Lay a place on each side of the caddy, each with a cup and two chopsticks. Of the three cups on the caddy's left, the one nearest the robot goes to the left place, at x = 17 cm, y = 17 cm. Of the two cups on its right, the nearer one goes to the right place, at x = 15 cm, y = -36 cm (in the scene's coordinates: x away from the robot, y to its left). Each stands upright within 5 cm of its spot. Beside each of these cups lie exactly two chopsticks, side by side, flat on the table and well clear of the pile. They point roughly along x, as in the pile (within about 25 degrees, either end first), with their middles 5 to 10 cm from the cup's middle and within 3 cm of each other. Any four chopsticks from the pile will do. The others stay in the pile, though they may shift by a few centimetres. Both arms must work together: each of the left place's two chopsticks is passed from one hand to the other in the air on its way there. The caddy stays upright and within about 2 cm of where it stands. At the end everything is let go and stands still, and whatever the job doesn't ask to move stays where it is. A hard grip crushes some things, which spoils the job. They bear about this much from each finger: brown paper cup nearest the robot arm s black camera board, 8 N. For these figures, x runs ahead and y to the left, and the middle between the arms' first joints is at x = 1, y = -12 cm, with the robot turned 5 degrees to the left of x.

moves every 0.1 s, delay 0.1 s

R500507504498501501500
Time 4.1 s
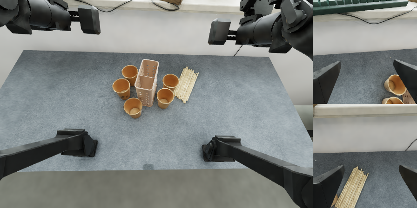C566 R566567342499566576600503498087 L442567349505568573600501492086

R501527512493505503500
R500553521487510505500
R499573525482515506500
R499587521480518505500
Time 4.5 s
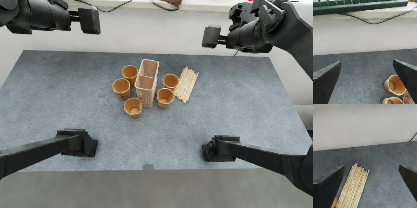C566 R566581347503575566599506488086 L442567349505568573600501492086

R499591513480519503500
R498584504483518502500
R499568498486514500500
R500542497492509499500
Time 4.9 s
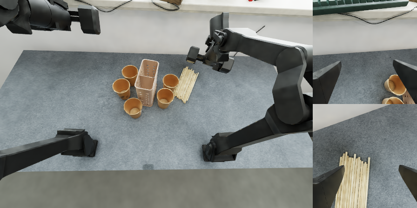C566 R564615351514589543593503463086 L442567349505568573600501492086

R501517499497504500500
R500503500
hold
hold
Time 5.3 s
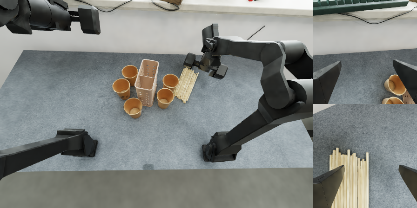C566 R565622350517591537591501458086 L442567349505568573600501492086

hold
R500501502500500500460
R500502504500500500460
R501504505500500500460
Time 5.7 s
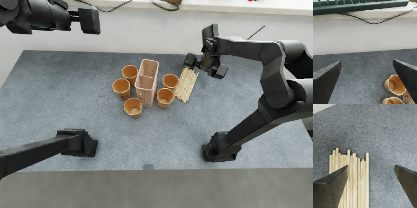C566 R564622350517591537591501458061 L442567349505568573600501492086

R502506506500500500460
R503508508500500500481
R503509509500500500495
R502509509500500500507
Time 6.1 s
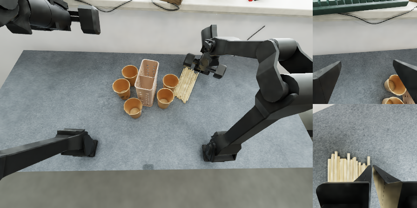C566 R565625353517591537591501457007 L442567349505568573600501492086

R502508509
R502508508
R502507507
R501506505
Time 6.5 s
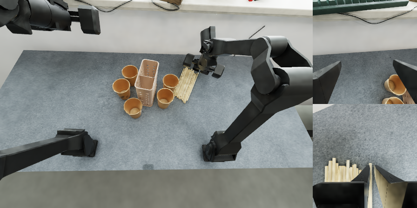C566 R566628356517591537591501457007 L442567349505568573600501492086

R501507504
R500509501
R499511499
R499507499500500500493
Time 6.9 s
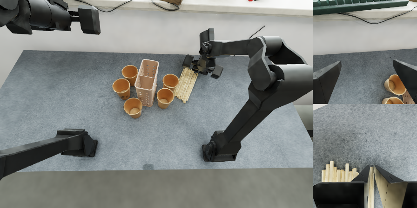C566 R566632357517591537591501457007 L442567349505568573600501492086

R500502499500500500493
hold
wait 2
R500492500
R500484500
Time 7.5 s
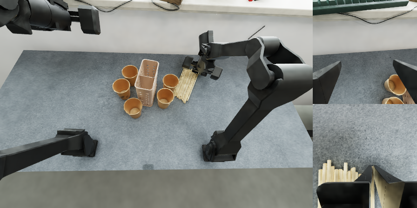C566 R566632356517591537591501458002 L442567349505568573600501492086

R505475497
R509472493
R511476492
R510481492
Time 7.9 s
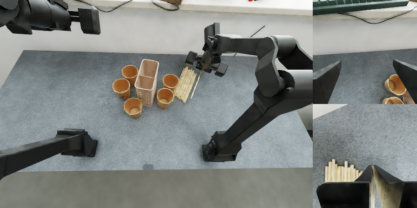C566 R568623355517591537590501457002 L442567349505568573600501492086

R506490495
R501497498
hold
hold
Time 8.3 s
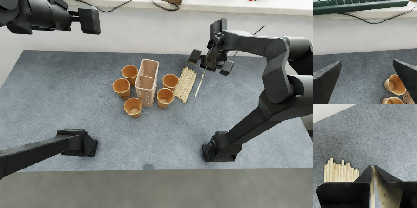C566 R570620353517591537591501457002 L442567349505568573600501492086

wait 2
R504499498
R512500488499497500499
R522500475498495500499
R530501462497493501499
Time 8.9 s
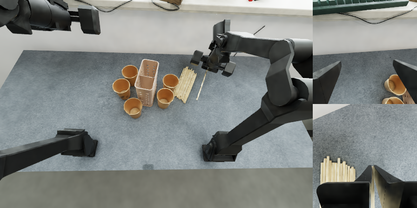C566 R572619352516591537591501458002 L442567349505568573600501492086

R532502452498492501499
R530505444498490501499
R525509441499489501499
R518511441500490501499
